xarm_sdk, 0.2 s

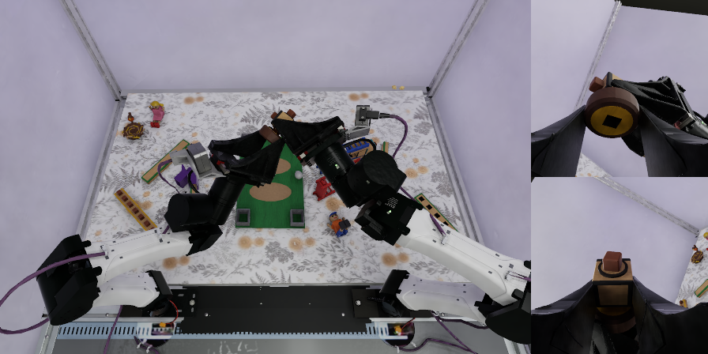R 243 -15 440, 81 54 24, 41 -22 -88, 31. L 224 11 427, 57 -46 68, -81 -46 37, 51. Camera -169 11 944, 51 1 -86, 1 -100 -1
right.set_servo_cartesian([243.0, -15.3, 439.9, -74.5, -23.5, -62.5])
right.set_gripper_position(293)
left.set_servo_cartesian([224.2, 10.5, 426.6, 28.7, -39.5, 100.6])
left.set_gripper_position(479)

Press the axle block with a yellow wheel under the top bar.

right.set_servo_cartesian([236.0, -0.7, 419.4, -77.9, -26.0, -57.6])
right.set_gripper_position(0)
left.set_servo_cartesian([231.0, 5.7, 426.5, 20.8, -45.0, 111.0])
left.set_gripper_position(99)
